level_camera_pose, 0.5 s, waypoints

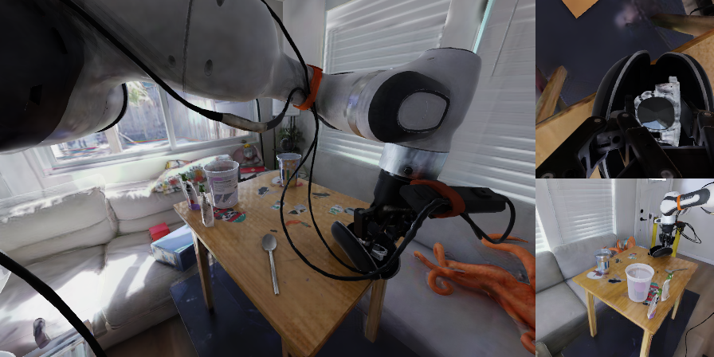R 214 302 336, -13 99 0, -97 -12 -22, 44. Camera 357, -1 38 92, 100 3 0
R553576334487599500403488478044

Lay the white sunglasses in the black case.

R553576335487599501402487484009
